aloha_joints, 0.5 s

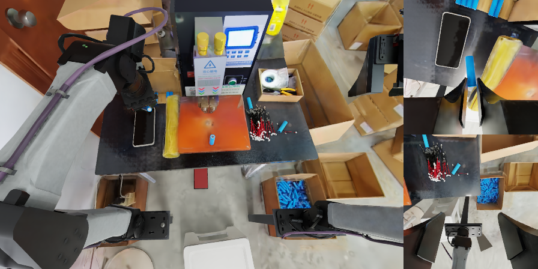R joints -12 85 111 -88 -5 -10, 271 -316 313, 47 0 -88, 0 -100 0, 87. L joints -11 86 80 -60 -9 -29, 322 219 182, 42 8 -90, 33 -94 7, 14. Camera 28 70 642, 40 -1 -92, -2 -100 1
[-0.189, 1.510, 1.401, -1.040, -0.157, -0.511, 0.16, -0.204, 1.487, 1.935, -1.537, -0.094, -0.177, 1.00]

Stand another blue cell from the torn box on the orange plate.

[-0.233, 1.606, 1.623, -1.543, 0.130, -1.294, 0.00, -0.204, 1.487, 1.935, -1.537, -0.094, -0.177, 1.00]
